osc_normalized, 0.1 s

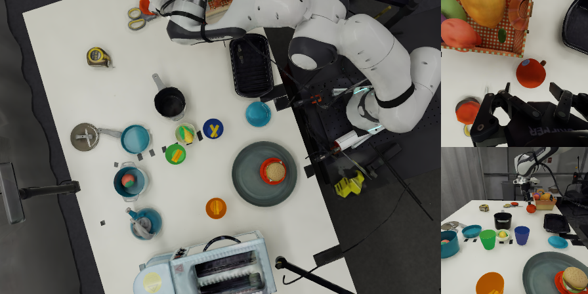R 509 -522 83, -23 -2 -97, -17 98 2, 89. Camera 586 53 1369, -3 -8 -100, -95 32 0

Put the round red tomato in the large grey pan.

[-0.008, 0.005, -0.017, -0.009, 0.005, 0.226, -0.99]
